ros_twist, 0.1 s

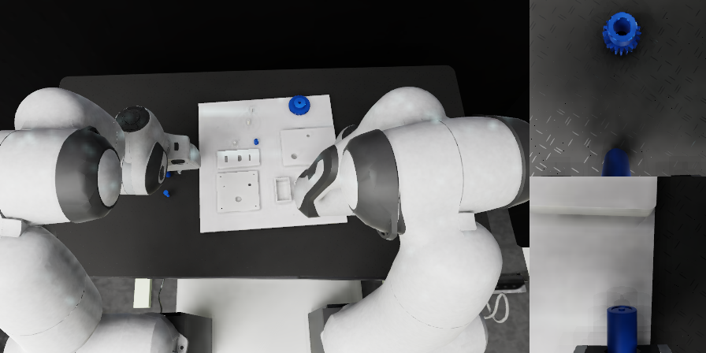R 365 -232 34, 0 0 -100, 6 -100 0, 13. L 427 221 36, -2 0 -100, 3 -100 0, 47. Camera 15 -39 1057, 35 0 -94, -4 -100 -1

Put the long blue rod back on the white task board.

right_twist: {linear: {x: 0.001, y: 0.003, z: -0.003}, angular: {x: 0.00, y: 0.00, z: 0.00}}
right_gripper: {position: 0.000}
left_twist: {linear: {x: 0.000, y: 0.000, z: 0.000}, angular: {x: 0.00, y: 0.00, z: 0.00}}
left_gripper: {position: 0.048}
